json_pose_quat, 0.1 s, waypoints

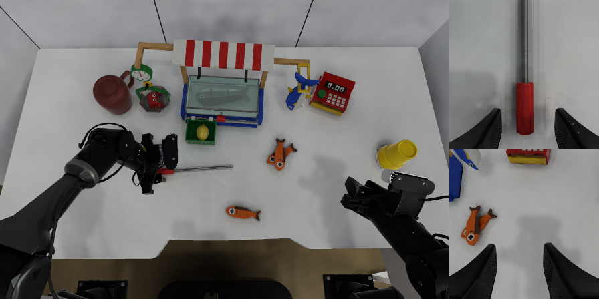R 238 -283 168, 70 8 -71, -13 -96 -23, 38. L 311 162 32, 0 -22 -98, -100 -7 1, 43. Camera 127 2 757, 31 -1 -95, -2 -100 0
{"right": {"position": [0.238, -0.283, 0.168], "rotation": [0.085, -0.918, 0.104, -0.374], "gripper": 0.038}, "left": {"position": [0.311, 0.162, 0.032], "rotation": [0.077, 0.726, -0.679, 0.076], "gripper": 0.043}}

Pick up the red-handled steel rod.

{"right": {"position": [0.239, -0.282, 0.168], "rotation": [0.087, -0.918, 0.106, -0.373]}, "left": {"position": [0.312, 0.157, 0.018], "rotation": [0.074, 0.729, -0.675, 0.086]}}
